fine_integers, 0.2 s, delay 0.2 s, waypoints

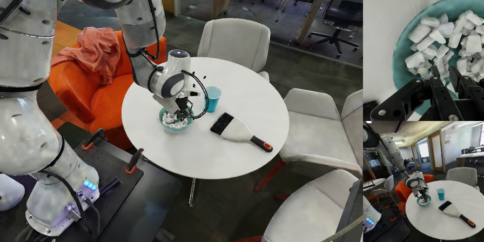R 477 -140 57, 1 -1 -100, 37 93 0, 21. Camera -67 -420 756, 58 29 -76, 45 -89 0
47695,-13999,5702,5942,30784,-68,2143

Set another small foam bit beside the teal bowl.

47752,-13918,4259,5655,30861,6,2063
